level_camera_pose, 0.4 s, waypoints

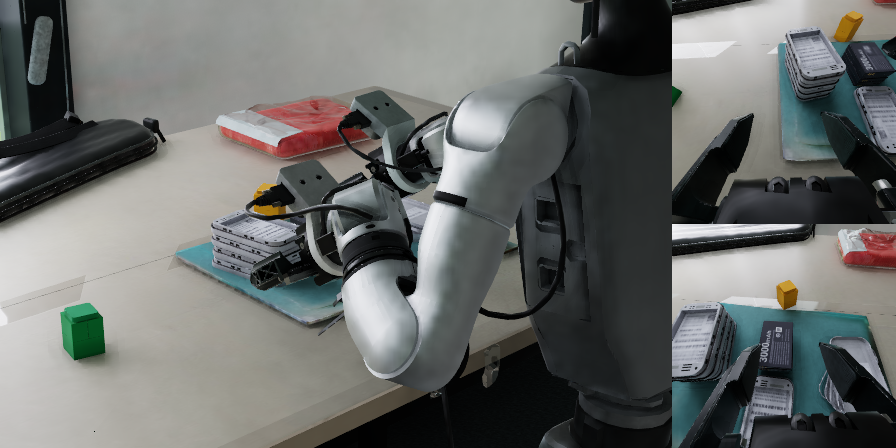R 20 482 1315, -63 56 54, 66 1 75, 64. L -47 499 1139, -53 56 64, 77 -2 64, 74. Camera 550, 0 37 93, 100 0 0
R505621579437556554566501575064 L488625535447556564577498564074

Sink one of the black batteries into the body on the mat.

R502620579440558556569501573063 L486625533446555563576500565075
